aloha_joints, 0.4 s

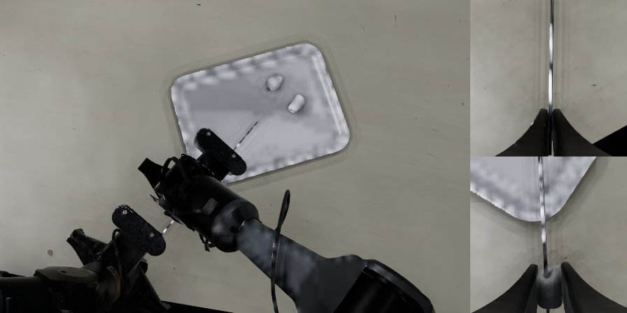R joints 62 118 -78 3 49 90, 191 63 39, 7 7 -100, -49 -87 -10, 17. L joints -77 75 -22 22 32 -64, 94 122 43, 25 -13 -96, -50 -86 -1, 1. Camera 70 -27 888, 24 4 -97, 16 -99 0
[-1.338, 1.317, -0.377, 0.379, 0.561, -1.121, 0.01, 1.080, 2.052, -1.358, 0.051, 0.862, 1.569, 0.17]

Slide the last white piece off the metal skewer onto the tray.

[-1.339, 1.320, -0.379, 0.373, 0.552, -1.115, 0.00, 1.039, 2.051, -1.357, 0.056, 0.863, 1.533, 0.09]
